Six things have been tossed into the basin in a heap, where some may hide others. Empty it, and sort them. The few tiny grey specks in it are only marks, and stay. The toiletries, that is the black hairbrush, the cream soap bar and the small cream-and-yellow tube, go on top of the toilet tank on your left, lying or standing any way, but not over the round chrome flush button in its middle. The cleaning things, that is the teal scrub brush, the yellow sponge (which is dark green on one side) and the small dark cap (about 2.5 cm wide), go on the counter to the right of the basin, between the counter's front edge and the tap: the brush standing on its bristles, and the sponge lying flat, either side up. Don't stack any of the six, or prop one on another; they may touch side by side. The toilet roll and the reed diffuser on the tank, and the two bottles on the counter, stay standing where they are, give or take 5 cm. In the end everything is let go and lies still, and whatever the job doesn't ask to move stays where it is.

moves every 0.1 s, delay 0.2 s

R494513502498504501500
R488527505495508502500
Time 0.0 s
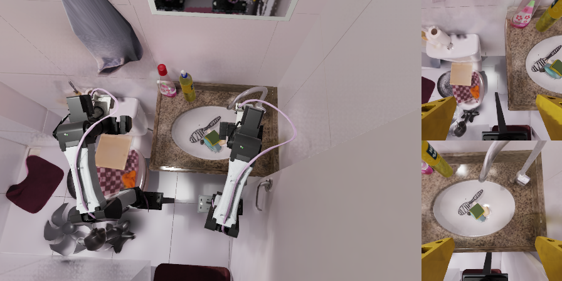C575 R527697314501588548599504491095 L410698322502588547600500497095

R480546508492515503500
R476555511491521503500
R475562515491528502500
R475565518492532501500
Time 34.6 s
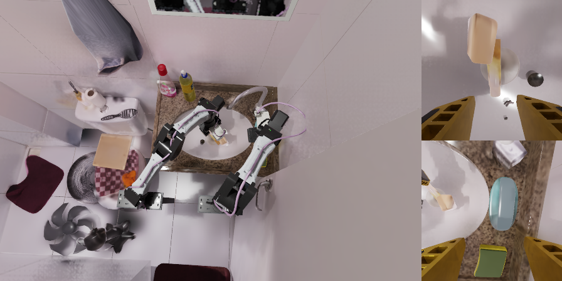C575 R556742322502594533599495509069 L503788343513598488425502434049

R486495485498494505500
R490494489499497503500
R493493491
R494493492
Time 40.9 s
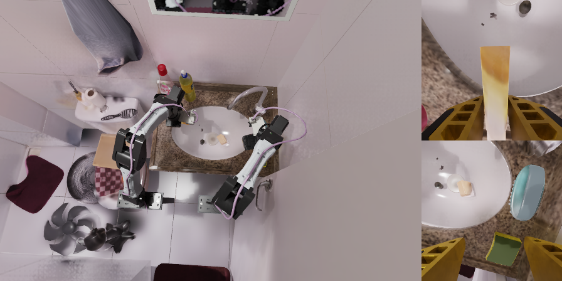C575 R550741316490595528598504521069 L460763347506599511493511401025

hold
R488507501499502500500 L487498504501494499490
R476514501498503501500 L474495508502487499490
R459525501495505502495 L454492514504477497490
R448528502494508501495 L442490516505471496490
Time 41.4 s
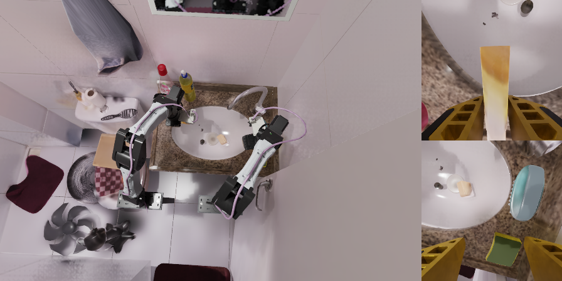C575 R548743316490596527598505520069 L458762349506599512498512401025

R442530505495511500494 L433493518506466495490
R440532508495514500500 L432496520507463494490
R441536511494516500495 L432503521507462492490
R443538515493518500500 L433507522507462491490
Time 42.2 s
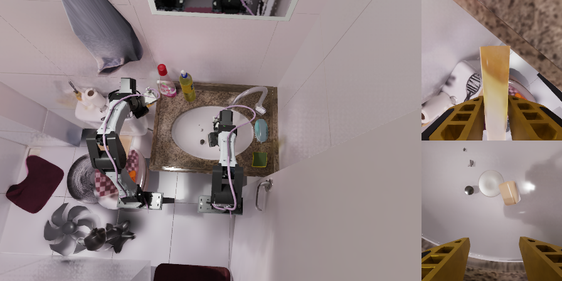C575 R506769320487599507599512508056 L410757363500595533569524432025

R465534529496515500500 L439549530508464484490
R472531524497512500500 L439547535510464484490
R484525514499509500500 L439545539512465484490
R492520507500506500500 L439544541513466484490
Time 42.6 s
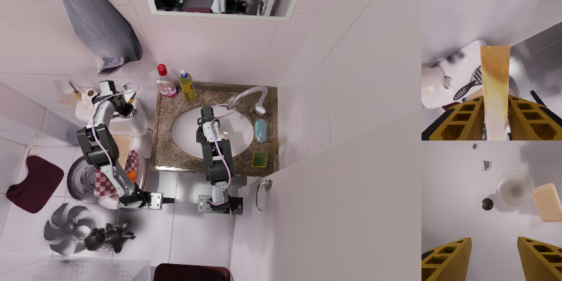C575 R494781327487599500599513496053 L390769368497593536590518461025

R497511503500504499500 L441548539512467483490
R498506501 L443552537512468483490
R499503499 L457555532510475485490
R499502499 L471556527508481487490
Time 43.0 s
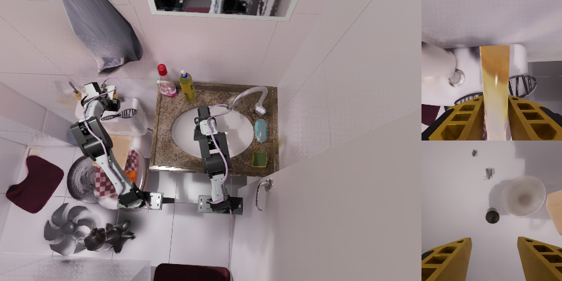C575 R491787330487599500599513490053 L367782378494590544600507499025

R499502498 L490551521505490491490
R499502498 L500545517503496494490
R499502498 L506536512502500496490
R500502498 L507530511502501497490
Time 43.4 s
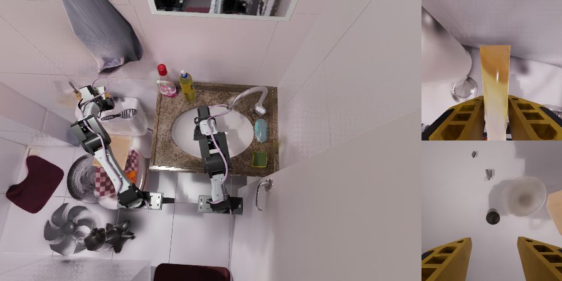C575 R491787330487599500599513490053 L355798385492587548598497522025

L509525508502502498490
L509523507502502498490
L510520505501502498490
L510519504501503498490
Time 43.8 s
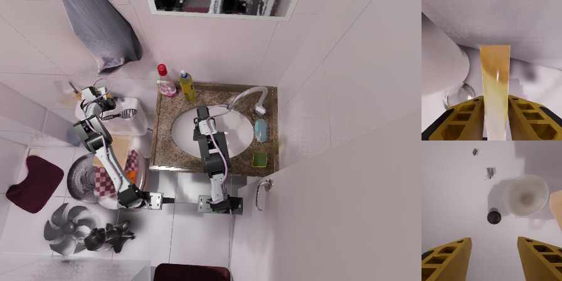C575 R490787330487599499599513489053 L354801387492587549597496523025

L510518503500503498490
L511518503500503498490
L511518503500503498490
L511519501500503498490
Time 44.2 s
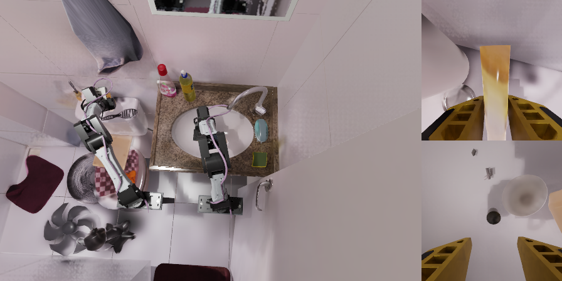C575 R490787330487599500599513489053 L354802387492586550597496523025

L511518500499503498532
L507511500500502499532
L503504501500501500526
hold
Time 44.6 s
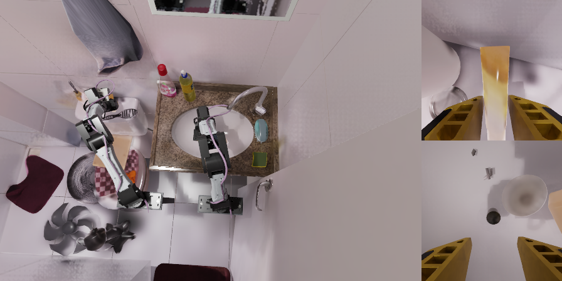C575 R491787330487599500599513489053 L356806387494587549597494522042

hold
hold
hold
hold
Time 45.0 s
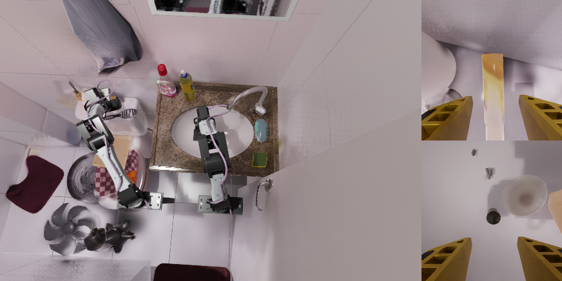C575 R491787330487599500599513489053 L356806388495586550598494521055

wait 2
R499513499 L500495498
R497525499 L500489498
R496536498 L501479496
R495538499 L501470495
R495531503 L504453492
R495523507504501501500 L504435494501501501500
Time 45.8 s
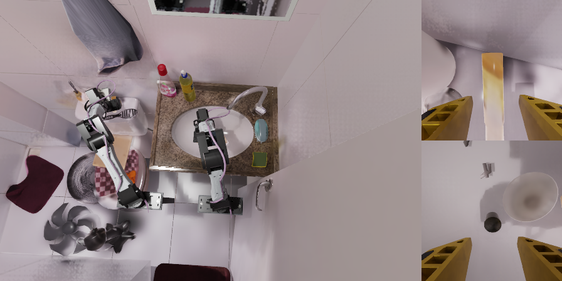C575 R490797328488599497599512490053 L357807387495587548598493521055

R496516508504501501500 L521426483501507503500
R497512507503501501500 L538428472501512504500
R498509505 L557440459498518504500
R498507504 L564449459498521505500
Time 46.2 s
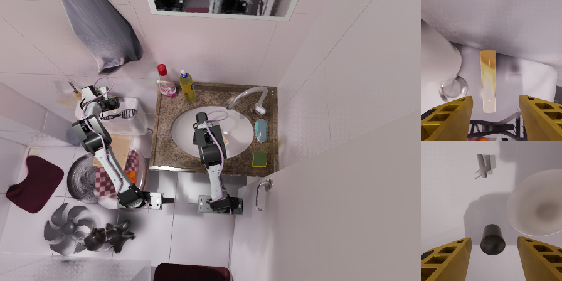C575 R489803329488599499599512490053 L360793382496588548598494519055

R498503503 L565455459499523505500
R498501503 L565457458500523505500
R498500503 L564456458500523504507
R499500502 L565456459500524503507
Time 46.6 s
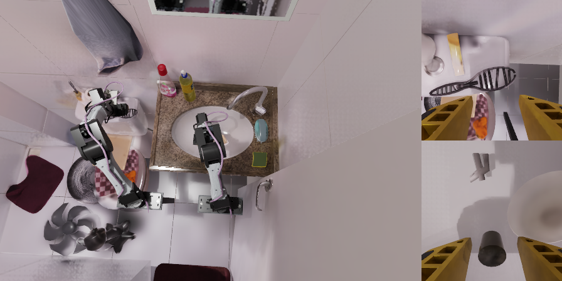C575 R489806329487599499599512489053 L381780368503590543600497499055

R499500502 L567457458499524503506
R499500502 L569460454498524502500
R499500501500500500460 L570462451497524502500
R499500501500500500460 L569464449497523501500
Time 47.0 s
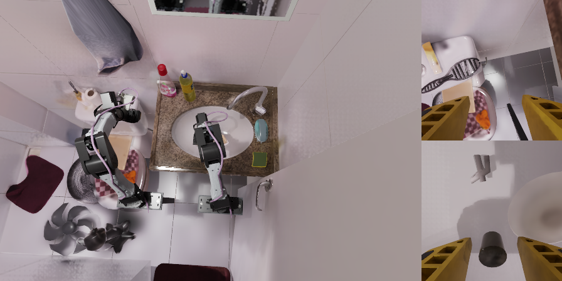C575 R489806329487599499599512489053 L402767357510590542597501475062

R499499502501500501466 L568465448497523501505
R499499502501500501477 L567466447496523500506
R499488502501500500477 L564468448496522500505
R499476501500500500477 L561470448496521500500
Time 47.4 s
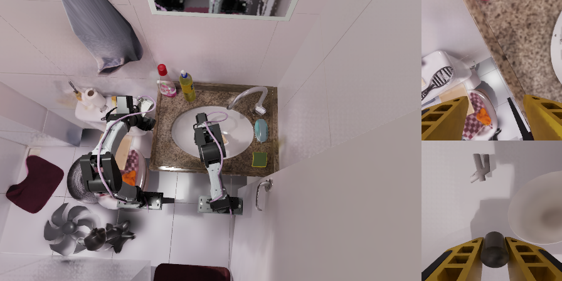C575 R489806329487599499599512489024 L429753344520590539585504448068

R502456499 L551474452496517500500
R505436500502500500490 L542477458496514500500
R526429491505500497490 L527481469497509500500
R549435478506500494490 L518483478498505500500
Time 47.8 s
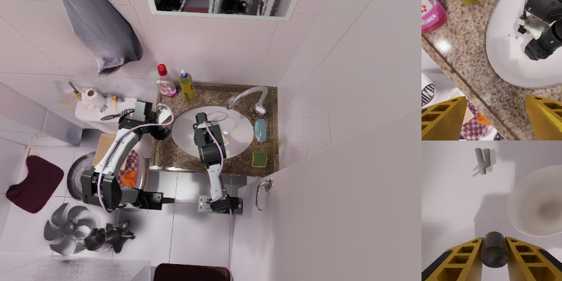C575 R489799328488599498599512489024 L449745331528591531570503429069

R571450464503500490490 L508486487
R582461458500499487490 L502488492
R582464465500497487490 L498489495
R580462471501495488490 L497490496
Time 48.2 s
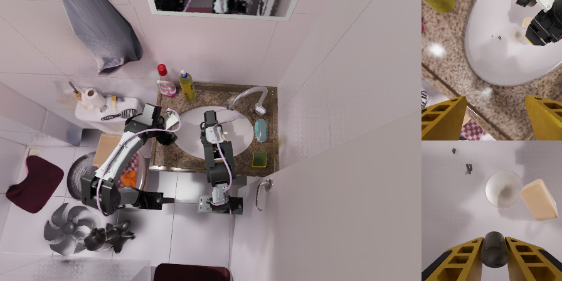C575 R506781323493600506599508485024 L454743327530591527566501425069

R573464478500494489490 L497490496
R566467481499493490490 L498489497
R550473486498492492490 L498491498
R540475492499492494490 L498494499
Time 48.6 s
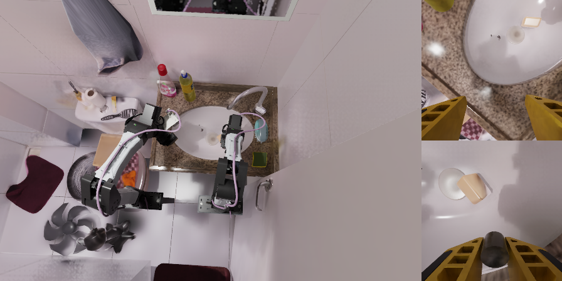C575 R528772317502600508598499482024 L454742326530592527566501425069

R523480496500493496490 L498499499
R512484497501494497490
R504488497501495498490
R503489498501497498490
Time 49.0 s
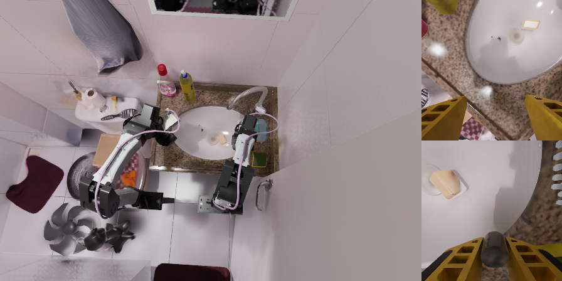C575 R539768315506600506599494487024 L453740326530591528567501426069

R503489499502498498490
R504489499502498498490
R504490500
R503494500
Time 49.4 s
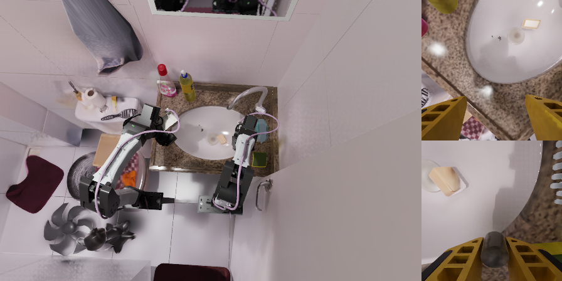C575 R539767314507600506599494489024 L453740326530591529567502426069

R502498500
hold
hold
hold
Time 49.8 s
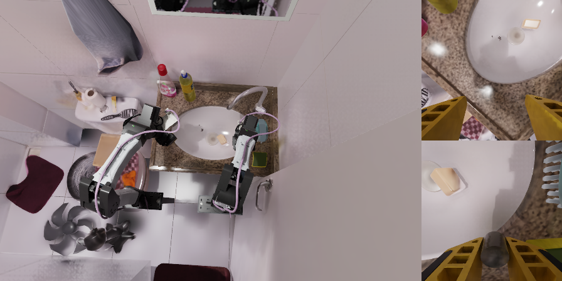C575 R540765314508599508599493490024 L453740326530591529567502426069

R513494500500501499490
R526488499500501498490
R545480498500501496490
R555476497499499495490
R547496496498497496490
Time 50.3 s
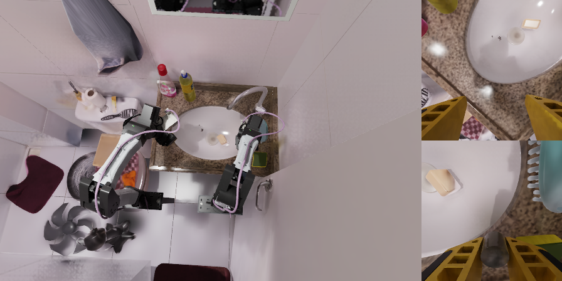C575 R547761314510599509599491487024 L453740326530591529567502426069

R534519496496496498490
R514538496494495500490
R504542500496496501490
R500536501498497501490
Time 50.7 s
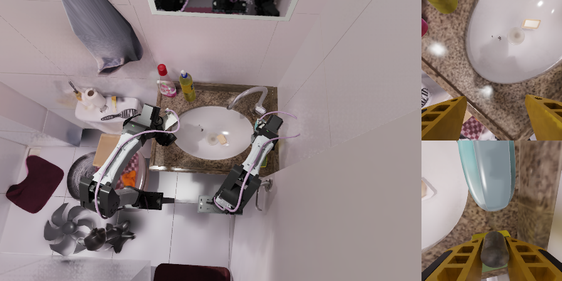C575 R562758313515598509598486486024 L453740326530591529567502426069

R501529502
R500523503
R499521502
R498518500 L513507498500501503500
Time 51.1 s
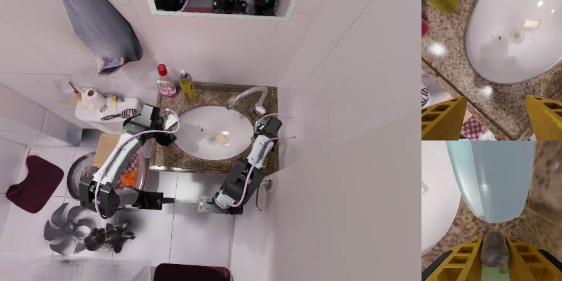C575 R563766314515599508598486489024 L453740326530591529567502426069

R497516499 L526514496500502505500
R496515497 L544526493499502508505
R495514497 L553537493498500511505
R495512497 L559544495497498514505
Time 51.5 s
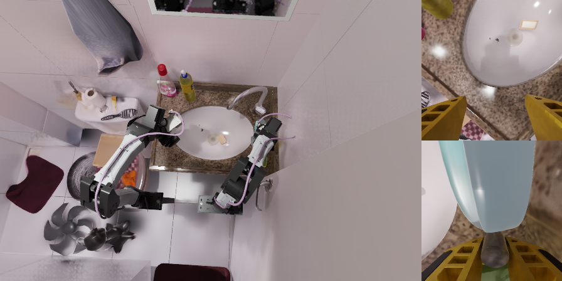C575 R563767315516598509598485489024 L459741324529591529564504423070

R497507499 L562543498499497515500
R499502500500500500520 L566538503501497514500
R500500500500500500520 L568535504502497513500
R499494499500500500518 L566537506500498513505
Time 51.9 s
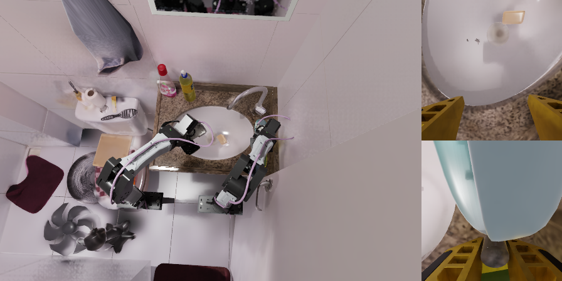C575 R562770314514599507599486490025 L483757319515596521556510418076

R499489499 L563540505497498514505
R498479498 L554541514492500514505
R498470497 L546540521488502514500
R498455498 L528538522486503512500
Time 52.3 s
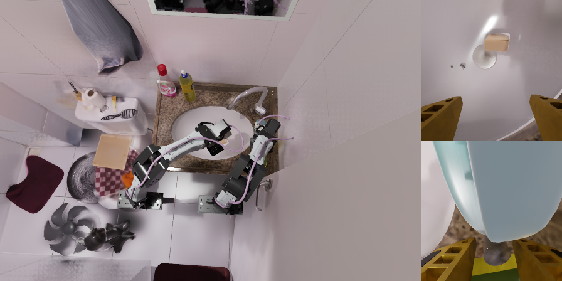C575 R562770313514599506599487490043 L509768322507598521552514416081

R498445498 L511538518485504511500
R498448498 L491535504486503510500
R496456495 L484533496488503510500
R495473493 L482525488490502508500
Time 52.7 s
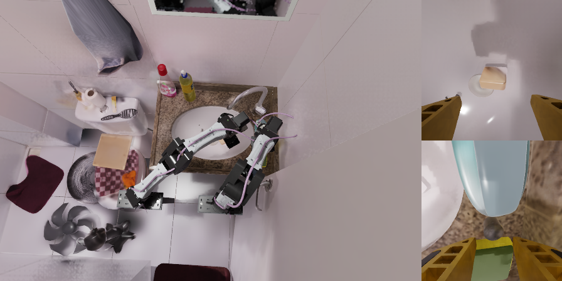C575 R562760313514599507599486490043 L523776333505599516550511414082

R495483493 L489517490493502506500
R496488495 L492513492495502504500
R498487498 L493512493496502504500
R500487500 L493512493496501504500
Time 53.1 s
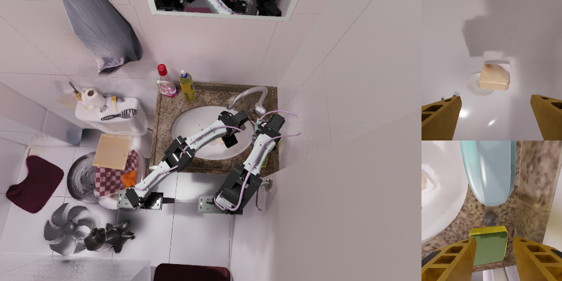C575 R561755312513599505599487490043 L520780332501599510549509413082

R500487501 L493512493496501504500
R501488502 L493512493496501504500
R501491502 L494511494496501504500
R500495501 L496507496497501503500
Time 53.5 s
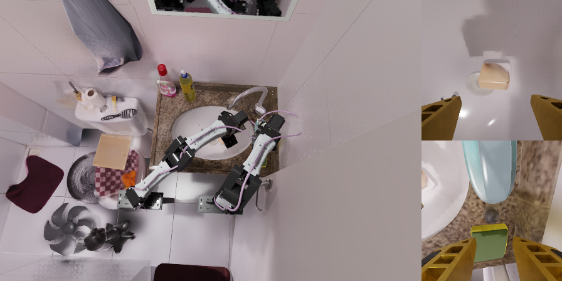C575 R561753312514599506599487490043 L520781332500600509549508413082

L498502499
L502496502
L503494503
L503495503
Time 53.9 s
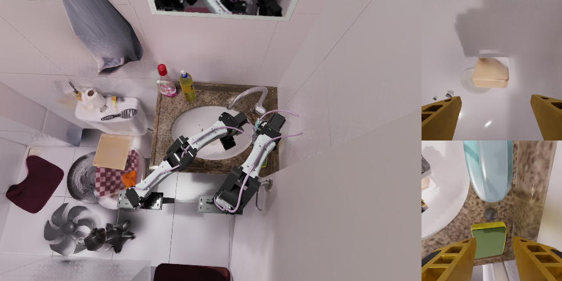C575 R561751312514599507599487490043 L518785330496600505547507412082

L501498502
L501498501
L501498501
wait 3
L499511502501499499500
L499523502
L498534502
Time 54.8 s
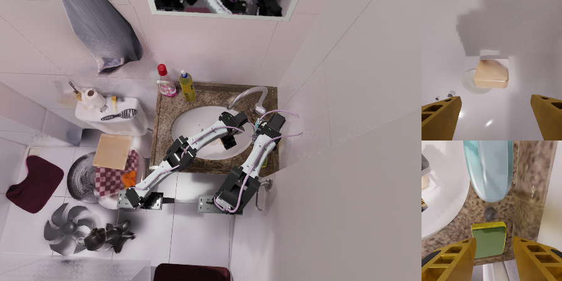C575 R561751312514599507599487490043 L519784331497600506547507412082

L499538504
L500537505
L498537503
L497531501
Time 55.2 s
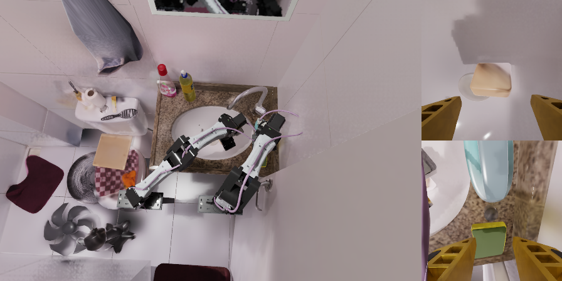C575 R561751312514599507599487490043 L519791331498600507548507412082

L497525500
L497520500
L496518500
L495516499
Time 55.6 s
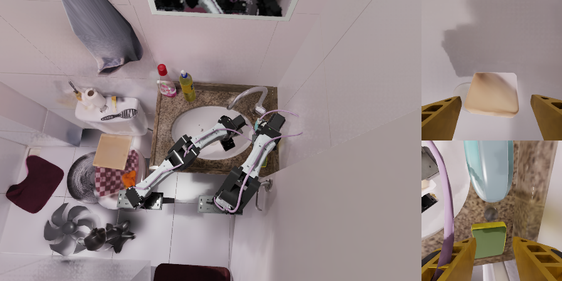C575 R561751312514599507599487490043 L519797332498600507548507412082

L494516498
L494515497
L494514496
L493514497
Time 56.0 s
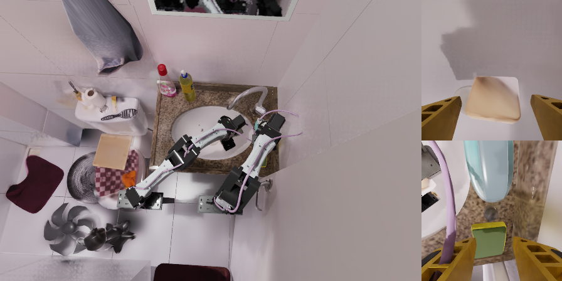C575 R561751312514599507599487490043 L519798332499600508548507413082

L494513497
L494512497499500502460
L496507498499500501460
L498502500500500500460
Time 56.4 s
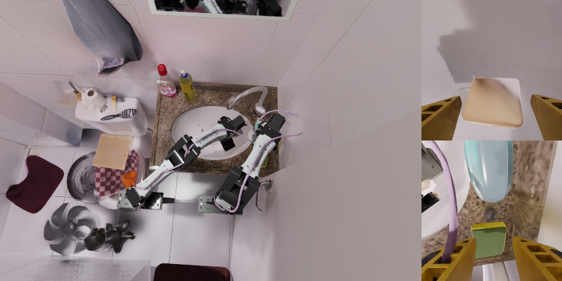C575 R561751312514599507599486490043 L518800332498600507548507413064

L498502499500500501460
L498502499499500501460
L498502499499500501460
L498492499
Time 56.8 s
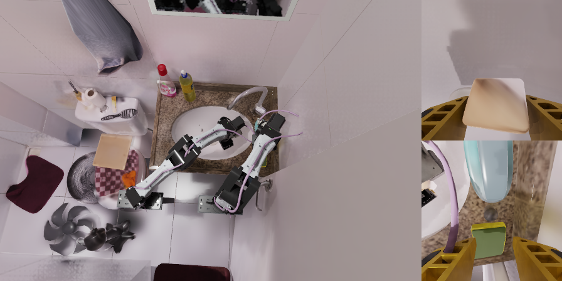C575 R561751312514599507599486490043 L518801332498600507548507413059

L499482500
L497464499500500500490
L496446498501499500490
L481432495508493501490
L467420493516488501490
L452419493524482500490
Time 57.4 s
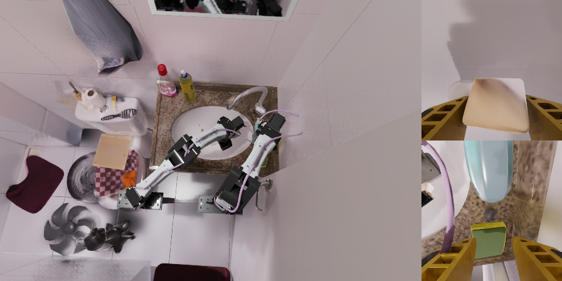C575 R561751312514599507599486490043 L514797329494600504548506413059

L451426502531479498490
L450437512532477496490
L449445519532477495490
L454452524529479494490
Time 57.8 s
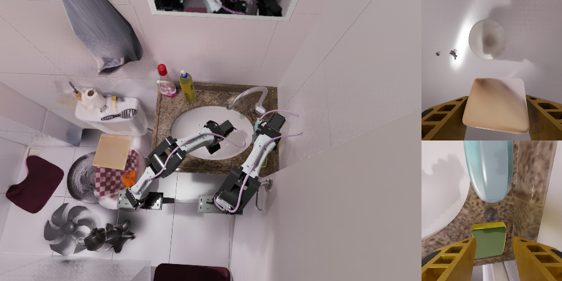C575 R561751312514599507599486490043 L493779322485597519560524424059

L456454529526481493490
L467459529522485493490
L476463526519489493490
L490471520515493495490
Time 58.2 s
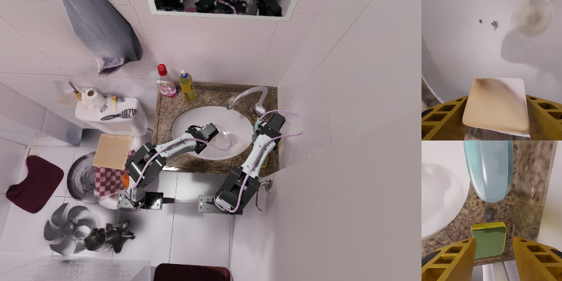C575 R561751312514599507599486490043 L477771324482593532571535438059

L499476515512495496490
L503479512510497496490
L503480510509497496490
L503480509508497497490
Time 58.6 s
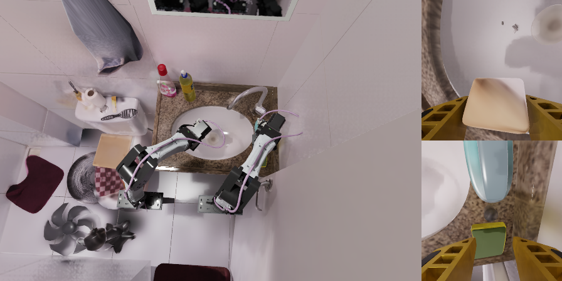C575 R561751312514599507599486490043 L473768327482591538575538445059

L503479508508497497490
L503481508507498497490
L503486506505499498490
L503492504503499499490
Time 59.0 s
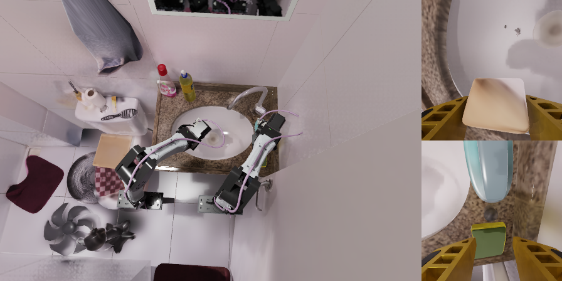C575 R561751312514599507599486490043 L473765328483589542576539449059

L503498502
L502499502
L502500501
hold
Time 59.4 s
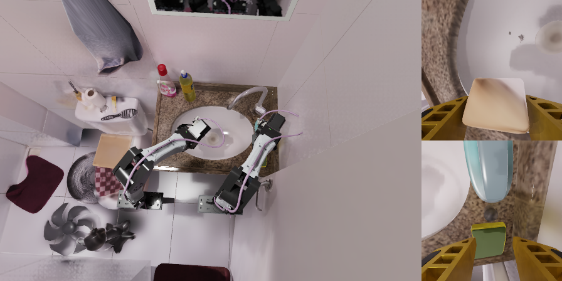C575 R561751312514599507599486490043 L473763329483588544578540451059

hold
L500502499
L500502499
L499503499
L499503499
L499503499
L499503499
L499503499
L499503499
L499502499
hold
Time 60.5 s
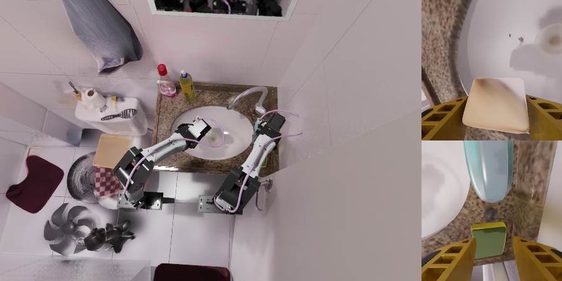C575 R561751312514599507599486490043 L473763330483588545578539451059

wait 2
L487497507502498499490
L474492514504496498490
L455486524507493496490
L442478532510491494490
L436472540513490492490
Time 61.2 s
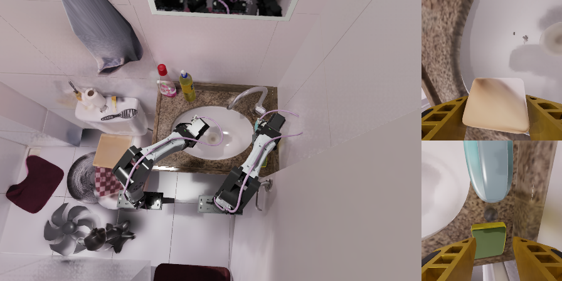C575 R561751312514599507599486490043 L469764331481588544579540454059

L436472545515491490490
L437479546516492490490
L437485547516492490490
L440492548517493490490
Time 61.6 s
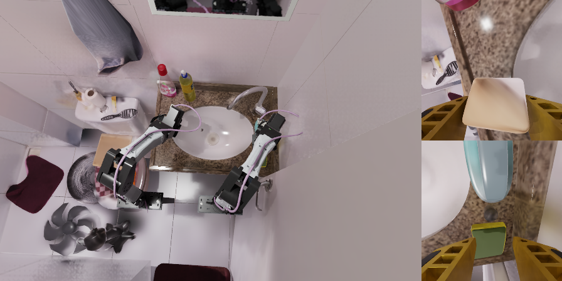C575 R561751312514599507599486490043 L445758343478585549588539472059

L441497552519494489490
L444509553519495489490
L446521553518495489490
L450531552518496489490
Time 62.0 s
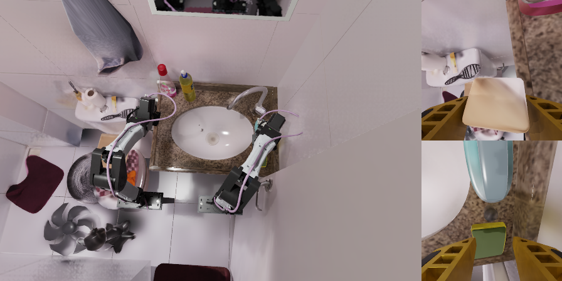C575 R561751312514599507599486490043 L418758358476579557594533494059

L453532554519496490490
L455531558522496490490
L455527562524496490490
L456525564526496491490
